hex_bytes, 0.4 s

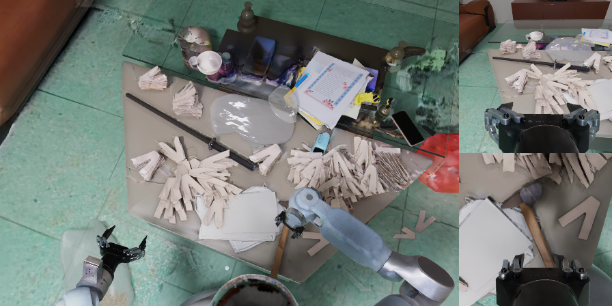R 203 1323 302, -7 100 -4, 76 3 -65, 57. L -299 1156 266, 22 59 78, 96 3 -28, 103. Camera 1409, 0 91 42, 100 0 0

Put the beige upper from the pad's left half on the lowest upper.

6DC56382A7F08A26B95AB800800800800800800000
